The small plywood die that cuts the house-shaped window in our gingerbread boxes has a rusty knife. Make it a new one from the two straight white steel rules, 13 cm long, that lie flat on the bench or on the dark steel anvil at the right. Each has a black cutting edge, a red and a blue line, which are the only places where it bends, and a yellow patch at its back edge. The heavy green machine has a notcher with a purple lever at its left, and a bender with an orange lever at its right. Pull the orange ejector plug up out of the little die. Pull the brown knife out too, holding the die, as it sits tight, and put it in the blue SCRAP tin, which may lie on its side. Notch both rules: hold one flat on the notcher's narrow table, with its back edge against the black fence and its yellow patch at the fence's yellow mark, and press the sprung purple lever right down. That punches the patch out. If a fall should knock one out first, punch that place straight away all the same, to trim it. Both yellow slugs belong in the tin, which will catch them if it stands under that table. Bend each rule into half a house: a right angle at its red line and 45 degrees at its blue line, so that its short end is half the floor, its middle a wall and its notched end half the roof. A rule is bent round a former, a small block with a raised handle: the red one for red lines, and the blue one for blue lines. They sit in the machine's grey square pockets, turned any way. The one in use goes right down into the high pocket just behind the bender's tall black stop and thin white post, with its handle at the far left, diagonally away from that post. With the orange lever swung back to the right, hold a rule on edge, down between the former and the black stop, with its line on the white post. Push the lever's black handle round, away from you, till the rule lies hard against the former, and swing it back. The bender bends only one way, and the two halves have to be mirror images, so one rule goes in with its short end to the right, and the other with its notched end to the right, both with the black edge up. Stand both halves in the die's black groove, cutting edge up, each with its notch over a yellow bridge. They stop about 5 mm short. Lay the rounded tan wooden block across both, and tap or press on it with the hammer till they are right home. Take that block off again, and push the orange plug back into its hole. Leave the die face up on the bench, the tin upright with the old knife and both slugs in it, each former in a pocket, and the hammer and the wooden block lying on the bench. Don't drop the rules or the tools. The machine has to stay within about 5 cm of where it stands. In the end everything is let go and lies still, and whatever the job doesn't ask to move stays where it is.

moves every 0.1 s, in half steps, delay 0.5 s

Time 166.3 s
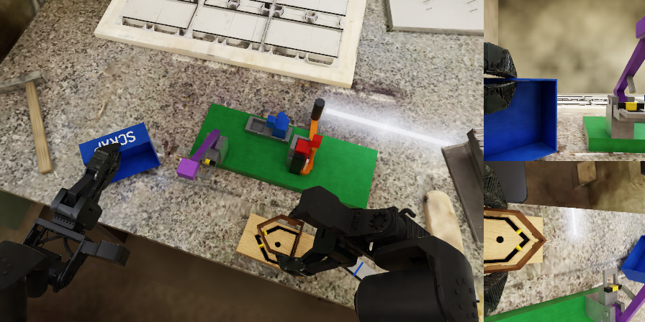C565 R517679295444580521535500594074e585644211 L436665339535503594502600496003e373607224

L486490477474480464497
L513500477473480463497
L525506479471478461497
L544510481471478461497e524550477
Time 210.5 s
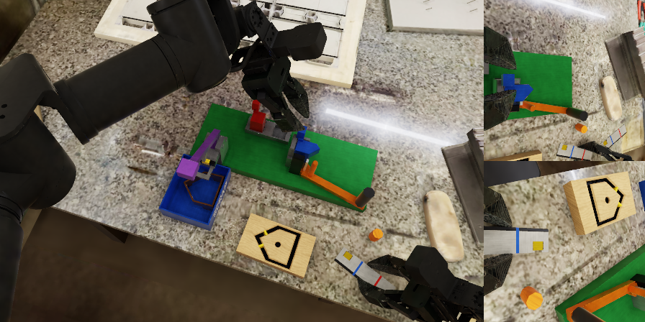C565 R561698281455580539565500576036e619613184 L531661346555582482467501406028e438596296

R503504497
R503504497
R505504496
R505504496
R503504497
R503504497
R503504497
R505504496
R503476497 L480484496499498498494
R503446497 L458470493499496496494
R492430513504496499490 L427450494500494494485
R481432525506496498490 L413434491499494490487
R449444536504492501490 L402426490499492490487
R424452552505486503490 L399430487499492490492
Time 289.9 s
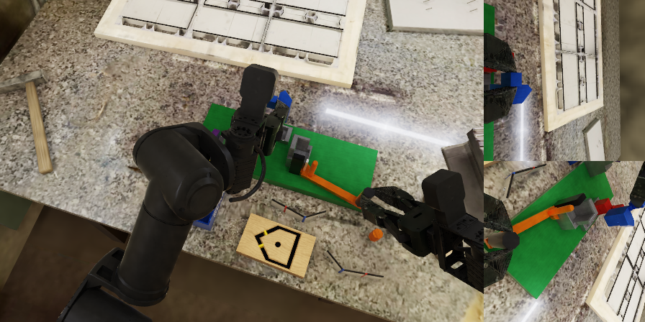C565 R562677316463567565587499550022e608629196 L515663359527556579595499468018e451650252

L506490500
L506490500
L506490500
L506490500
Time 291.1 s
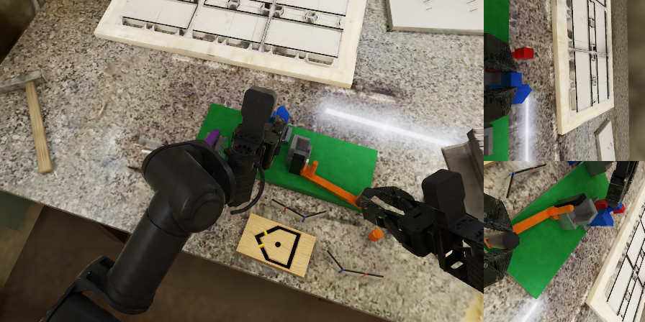C565 R562677316463567565587499550022e608629196 L516671358527556578595500467018e446651250

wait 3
L499506498498498501490
L499510496496498499490
L499512496
L496514499e470494516
L496518499e463492521
L490518503
L496512499
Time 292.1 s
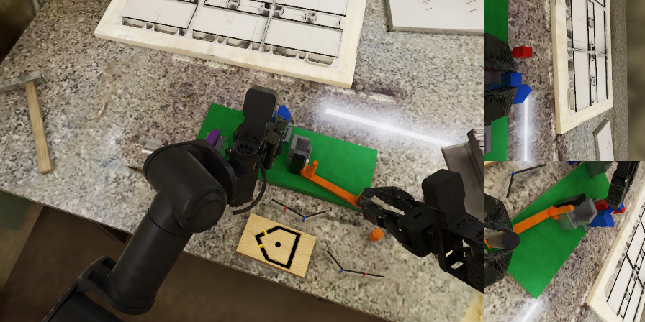C565 R562677316463567565587499550022e608629196 L516671358527556578595499468018e446651250

L497508499
L497508499e486496509
L497508499e486496509
L496508499
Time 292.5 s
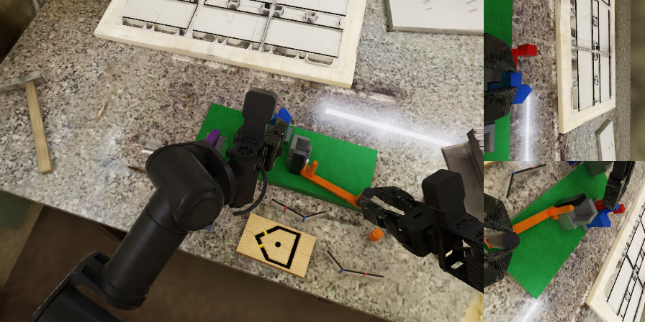C565 R562677316463567565587499550022e608629196 L516673358527557578595498468018e442650252

L496508499
L496508499
L496508499
L496508499
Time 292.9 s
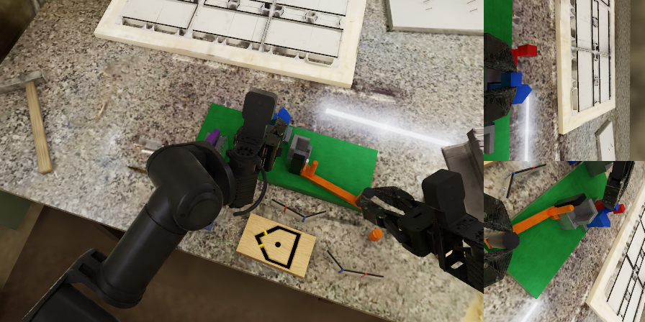C565 R562677316463567565587499550022e608629196 L516673358527556578595498468018e441650253

L497508499
L497508499
L497508499
L497508499
L497508499
L497500499
L497494499
L497486499
L501476502e485490520
L503480501e485490518
L497488505
L499496503
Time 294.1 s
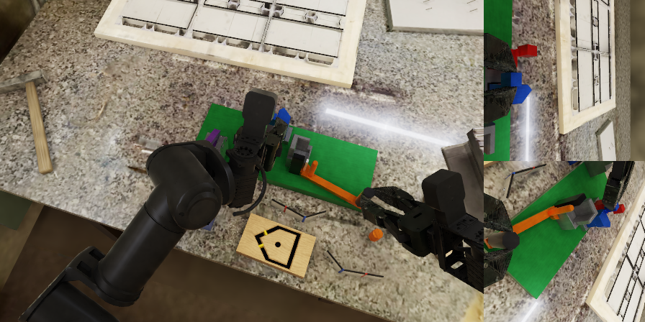C565 R562677316463567565587499550022e608629196 L516674358527557578595499468018e440649254

L501496502
L501496502
L501494502
L501494502
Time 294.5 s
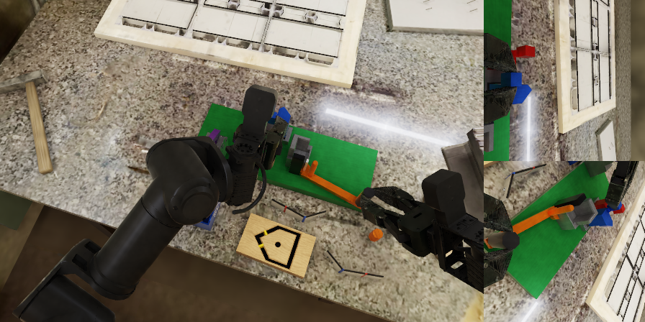C565 R562677316463567565587499550022e608629196 L516671358527557577595499468018e439648256

L501494502
L501494502
L500494500
L500496500
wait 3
L499504498
L497508499
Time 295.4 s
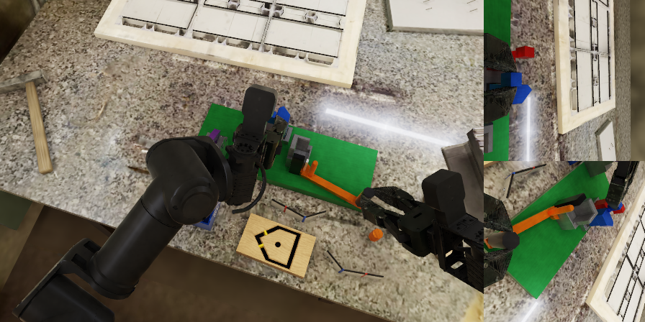C565 R562677316463567565587499550022e608629196 L516671358527557578595499468018e438648256

L497512497
L499514496e478494505
L501516496e477494507
L498516501
L500510500
L500506500
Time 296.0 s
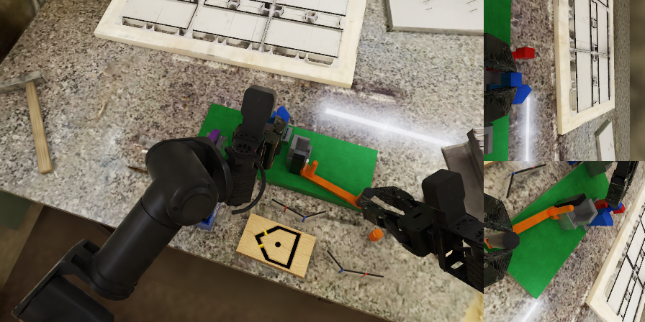C565 R562677316463567565587499550022e608629196 L515672358527557578595499468018e438648256

L499504498
L499504498
L499504498
L499504498
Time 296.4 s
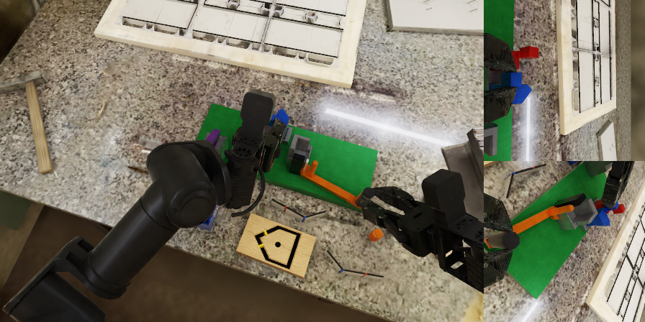C565 R562677316463567565587499550022e608629196 L515674358527557578595498468018e435647256

L499504498
L499504498
L499504498
L500504500
L500504500
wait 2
L499510498
L499516498
L497512499
L498506501
L500502500500502500514
L499502498500502500511
L497502499500500500510
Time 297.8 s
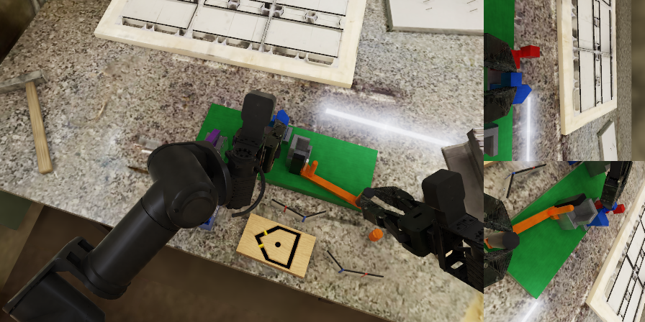C565 R562677316463567565587499550022e608629196 L516675358527557578595499468018e435647256

L500500500
hold
hold
hold
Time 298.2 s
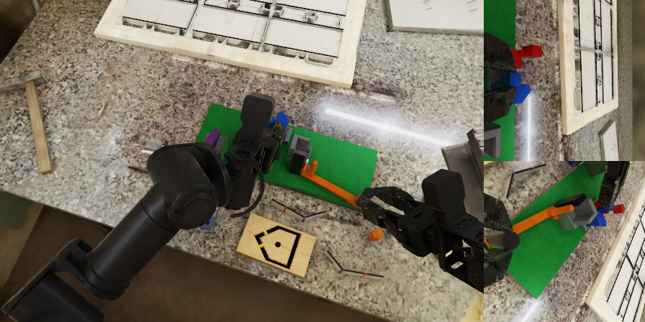C565 R562677316463567565587499550022e608629196 L515676358528557578595498468022e435647256

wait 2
L500478500
L498452501
L492434515494500502512
L484438528487500504512
L476454542485498505512e517460564
L472472543485498505506e507454565
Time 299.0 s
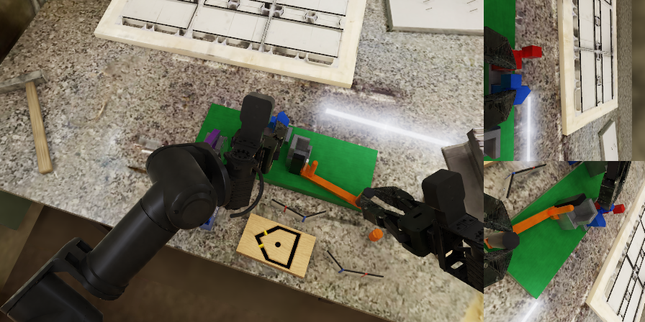C565 R562677316463567565587499550022e608629196 L515676357527557577595499468028e435647257

L466504543484498509505
L467520542484500509500
L479516526489500506500
L491502511
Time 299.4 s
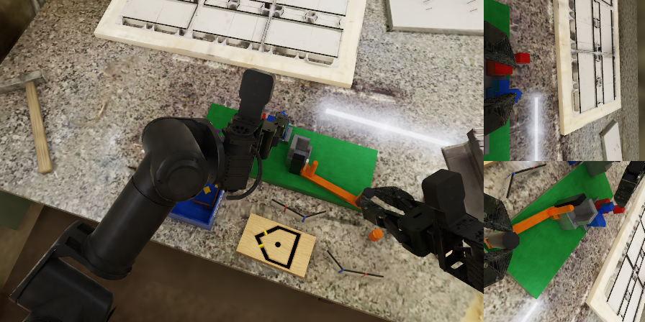C565 R562677316463567565587499550022e608629196 L513666359526563573594499467038e438644263

hold
Le490496503
Le490496503
L497500503
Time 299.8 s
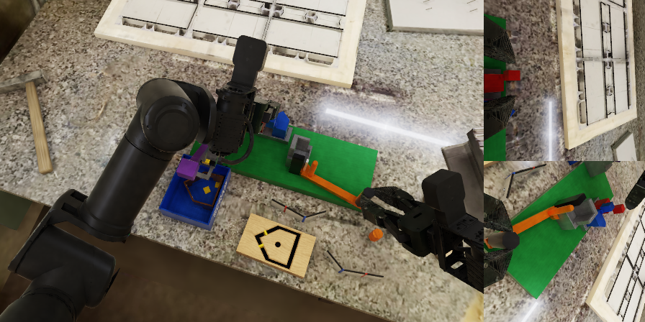C565 R562677316463567565587499550022e608629196 L508668366523572565594500467044e440637273

hold
hold
hold
hold
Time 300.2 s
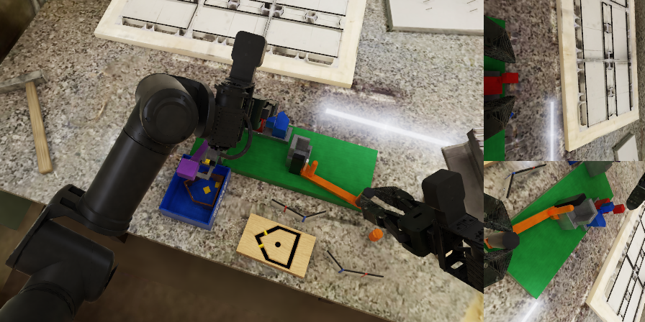C565 R562677316463567565587499550022e608629196 L508668367523573565594500467044e439635274

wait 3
L501520508500498500484
L503542516500498500484
L503550510498500501488
L501546502498500501495
L499526498
L499512496
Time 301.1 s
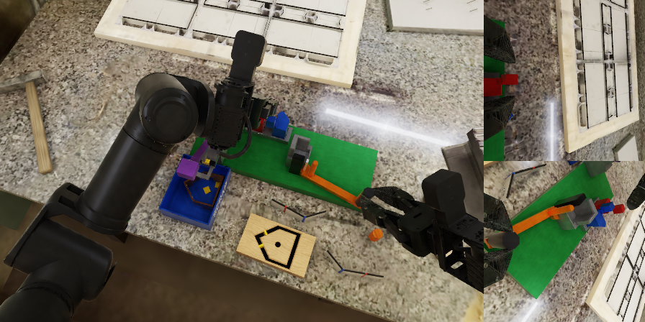C565 R562677316463567565587499550022e608629196 L508668368522573565595500468043e439635274

L499502498500500500471
L500500500500500500471
L500500500500500500479
L500500500500500500485
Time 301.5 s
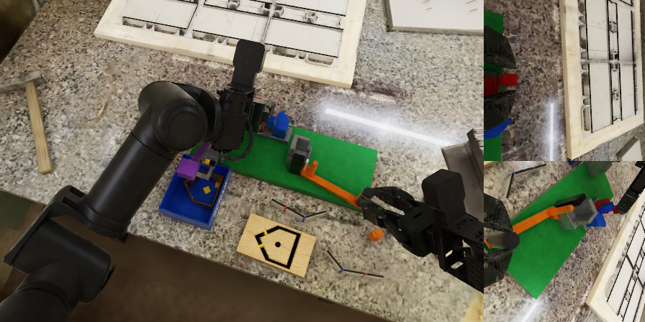C565 R562677316463567565587499550022e608629196 L508676370522573565595500468029e438635274

L500500500500500500485
L500500500500500500484
hold
hold
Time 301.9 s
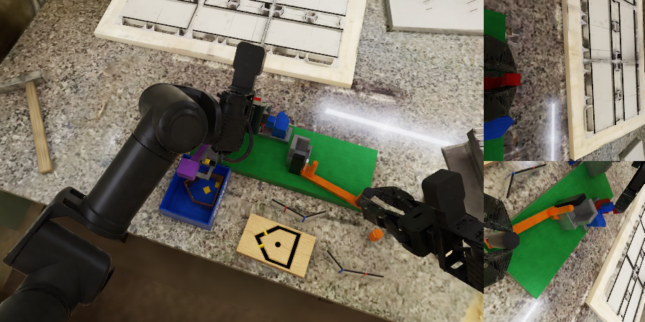C565 R562677316463567565587499550022e608629196 L508676370522573565595500468016e438636274

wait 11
L500486500
L500470500
L501454502
L501444504
L502420506
L506400506e506468532
L511404509505502496490e500464534
L503426510
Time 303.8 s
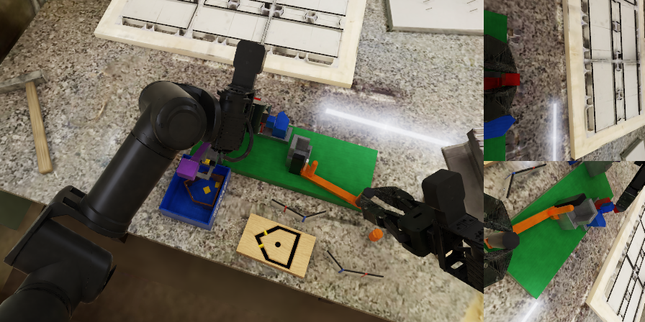C565 R562677316463567565587499550022e608629196 L508674369521574564595500468016e439635274

L515454489
L532462475
L564474445503502497490e513508494
L583482425505502496490e517516486
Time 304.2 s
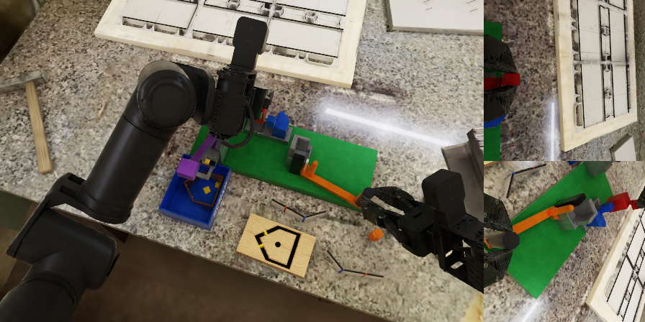C565 R562677316463567565587499550022e608629196 L508661369522574564595500468016e441632278

L589494412504504499490
L586498415
L571498435
L552498452501504497490e500500500
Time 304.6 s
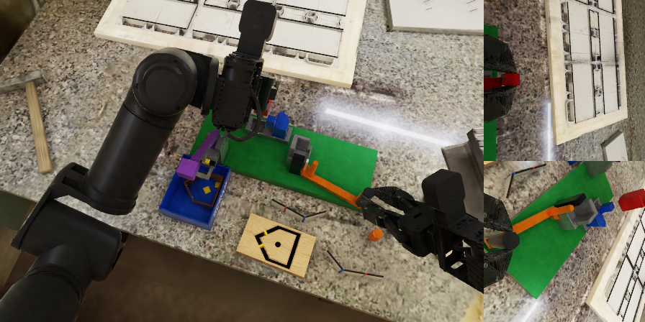C565 R562677316463567565587499550022e608629196 L511652366520573565595501469016e444630279

L526512477e475494508
L511526490
L503518497
L503506495
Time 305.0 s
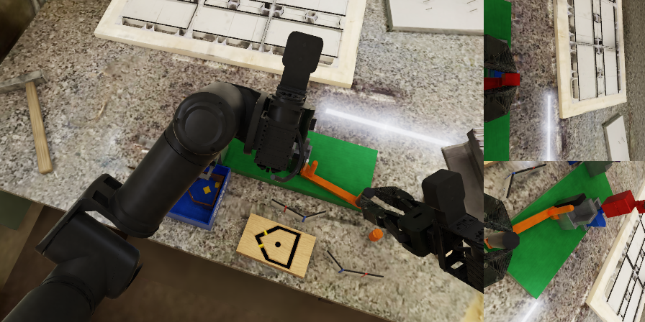C565 R562677316463567565587499550022e608629196 L526651351521572566595501469016e449634276

L504496499
L502494499
L502494499
L502494499
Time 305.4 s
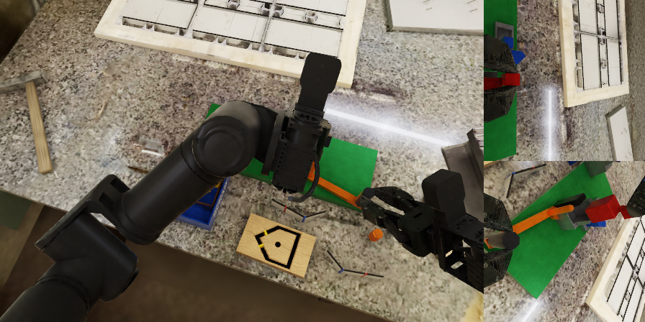C565 R562677316463567565587499550022e608629196 L531655346522571567595501468016e448634275

L504494499
L504494499
L502496499
L502496499
L502496499
L502496499
L502496499
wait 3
L502506499496500499490
L501514497490500501490
L499522504492500502490
L499522509496500501490e481482519
L497528505e472482518
L492532509
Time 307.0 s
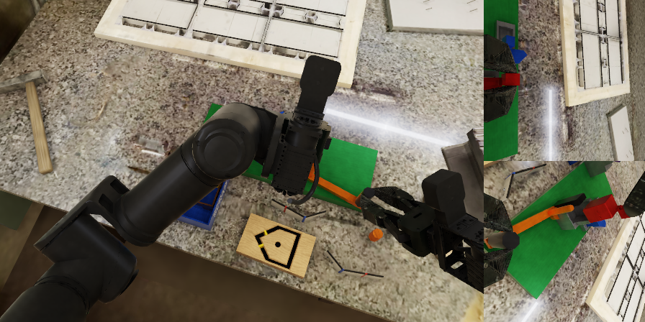C565 R562677316463567565587499550022e608629196 L531655346522572566595500467016e448634275

L497530503
L497528503
L495526504
L494526502e485494505
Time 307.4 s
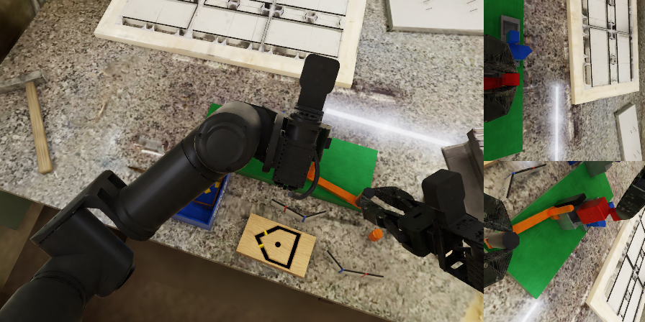C565 R562677316463567565587499550022e608629196 L532659346523575563594498467016e447633277

L494518502e488492508
L494512500
L496510499
L494510500
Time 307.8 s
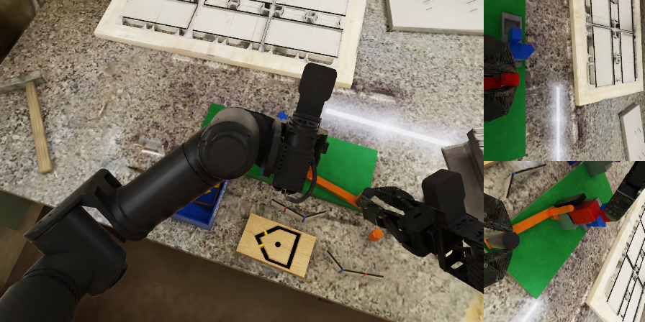C565 R562677316463567565587500550022e608629196 L532664346523574563594499467016e444632277

L494512500
L494512500
L494512500
L494510500
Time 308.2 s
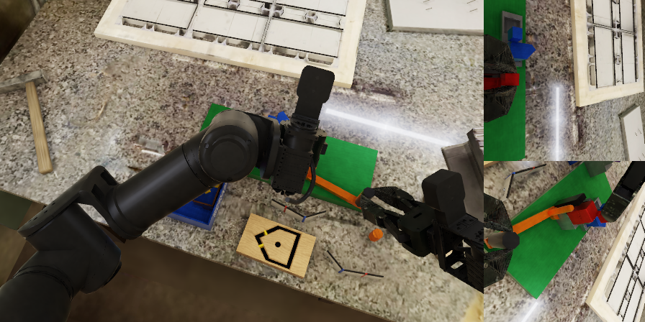C565 R562677316463567565587500550022e608629196 L532665347523574563594499467016e443631278

L494510500
L496510499
L496510499
L496510499
L496510499
L496504499
L496496499
L496490499
L500482500
L503482501e495486512
L503486501e495488510
L503492501
L504492501
L504492501
L503492501
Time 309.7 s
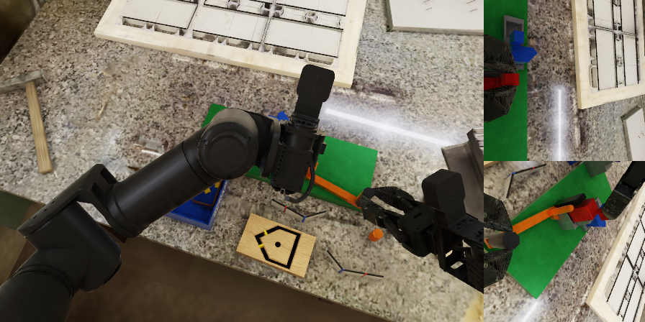C565 R562677316463567565587500550022e608629196 L531665347521575562595500468016e443631279

L503492501
L503492501
L504492501
L504492501
L503492501
L503494501
L503494501
L503498501
L503504501
L500506500
L497510499
L498510501501500497490
L500508500e486496502
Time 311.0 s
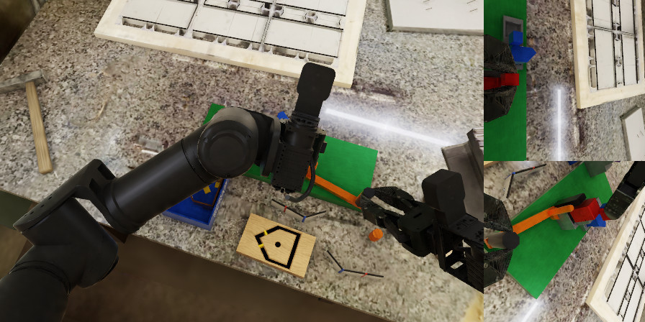C565 R562677316463567565587500550022e608629196 L531664347522575563594500467016e442630280

L499504498e489494506
hold
hold
hold
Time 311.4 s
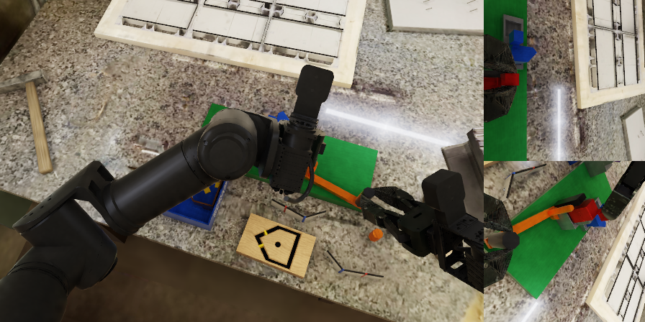C565 R562677316463567565587500550022e608629196 L531666347522575563594500467016e441630279

hold
hold
hold
hold
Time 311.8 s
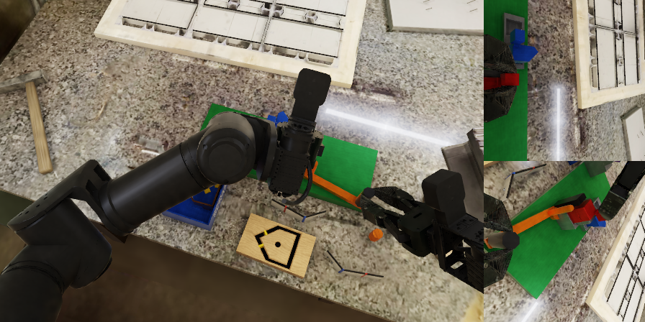C565 R562677316463567565587500550022e608629196 L531667347523574563594499467016e440630280

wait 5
L500506500
L500512500
L500512500
L500510500
L500506500500500500514
L500504500500500500514
L500504500500500500512
L500506500498500501505
L499506498
L497506499
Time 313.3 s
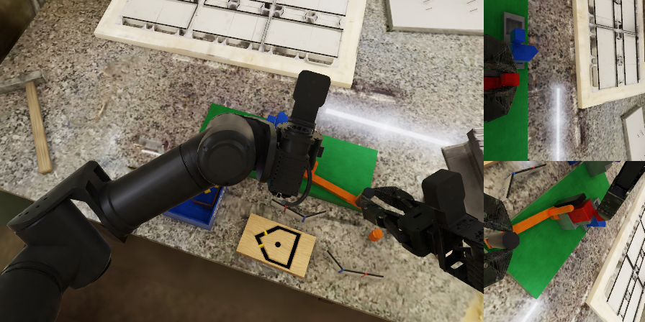C565 R562677316463567565587500550022e608629196 L531667347523574563594499467016e440630279

L497508499
L499508498
L499508498
L499506498
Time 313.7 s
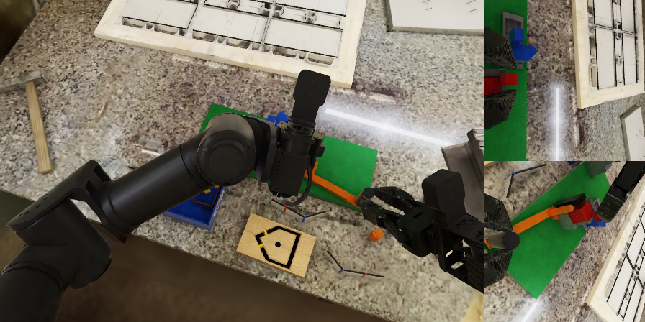C565 R562677316463567565587500550022e608629196 L531667347523574563594499467028e440630279

L499482498
L499458496
L508448487500510500500
L513456475500518500500
L512478460501520502500
L516494451501520502500
L521516436497534503500e473486507
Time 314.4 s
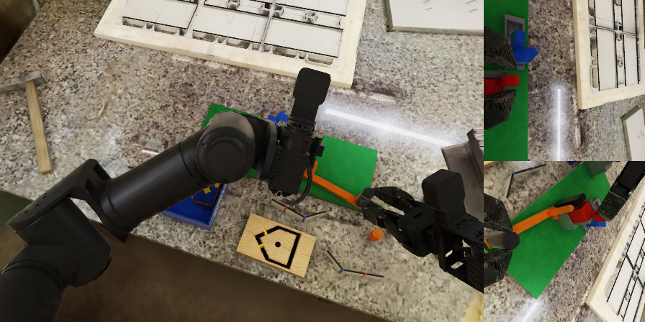C565 R562677316463567565587500550022e608629196 L530665347522574563595499467028e440629280

L521528430496548506500e466480511
L516534427499552509505
L523540417498554507505
L527548407498556507505
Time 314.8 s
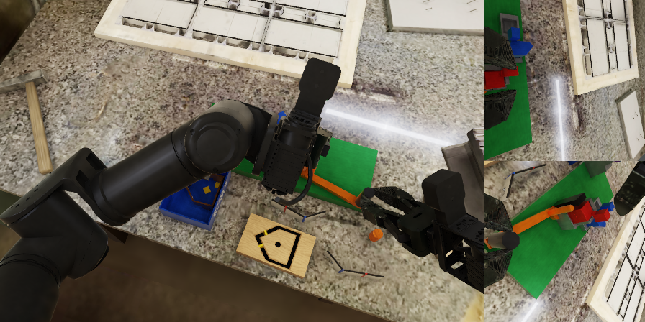C565 R562677316463567565587500550022e608629196 L533656341529574560590499457028e438626282

L527550407498554507500
L528550405498554507500
L527550403498554507500
L525550402498554507500
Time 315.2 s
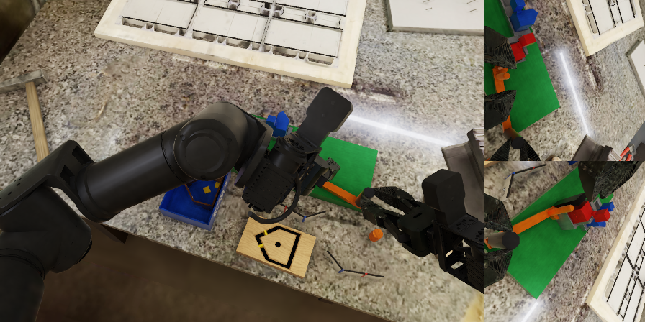C565 R562677316463567565587500550022e608629196 L539661326546576546571500429030e434624284

L525550402496556508500
L524548406496554508500
L526544412498550507500
L519536429500540506500
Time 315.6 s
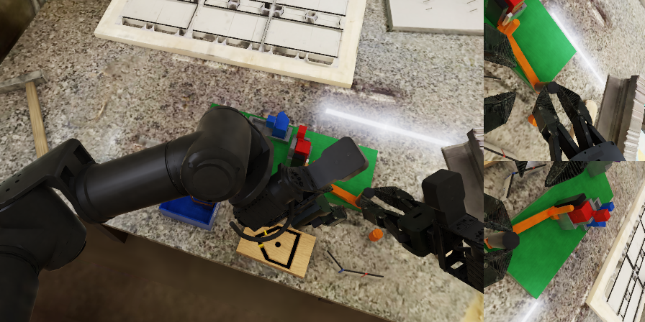C565 R562677316463567565587500550022e608629196 L545670307557578525538502408034e433622284

L512530446499530504500
L504518473499514503500
L499512490
L499506498
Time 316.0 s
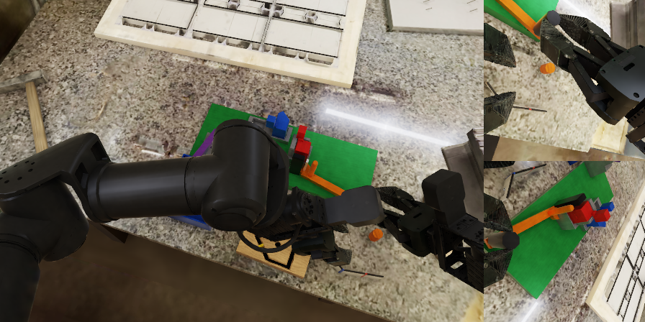C565 R562677316463567565587500550022e608629196 L551678289559581501501500400034e436619287

L499506498
L499506498
L498506501
L498506501
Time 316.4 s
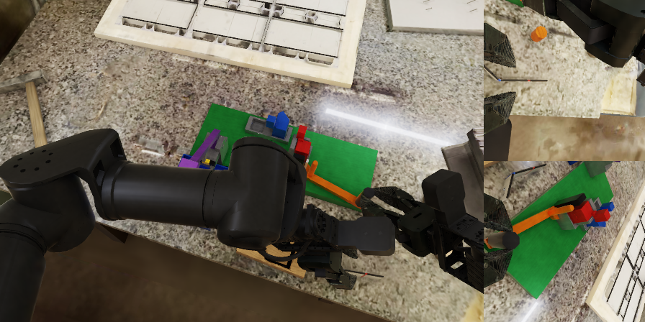C565 R562677316463567565587500550022e608629196 L553682280557582490483500401034e439616289

L499506498
L499506498
L499504496
L497504499
L499504498
L499504498
